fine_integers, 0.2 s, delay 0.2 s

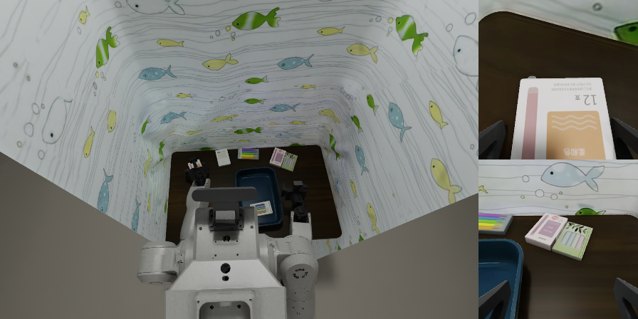R 423 -341 157, 93 0 -36, 1 -100 1, 89. L 601 212 23, 72 30 -63, 38 -93 -1, 89. Camera -90 -28 1421, 47 -2 -88, -3 -100 1
42347,-34113,15737,25867,132,17785,8896,60052,21245,2283,-26438,-5133,-12529,8908

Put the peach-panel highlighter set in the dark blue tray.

42349,-34111,15756,25863,135,17788,8893,60268,21154,2333,-26516,-4990,-12612,9000
